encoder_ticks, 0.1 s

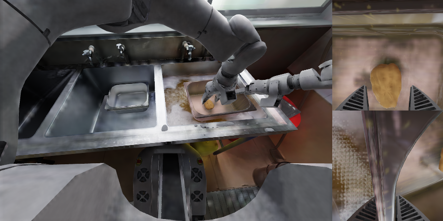R joints 94 -30 144 -115 -33 -15 -38, 473 -383 -17, 49 37 -79, -10 92 38, 23. L joints -56 -12 112 -85 -12 12 -61, 418 -228 -18, 22 -9 -97, -11 99 -12, 67. Base. Head 0 57. Camera 44 25 449, 55 0 -83, 0 -100 0
3113,1706,3690,734,1670,1879,1612,23,1408,1908,3325,1080,1914,2186,1350,67,0,0,2048,2048,2698

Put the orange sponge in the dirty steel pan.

3113,1706,3690,734,1670,1879,1612,0,1364,1953,3299,1027,1895,2187,1329,68,0,0,2048,2048,2698
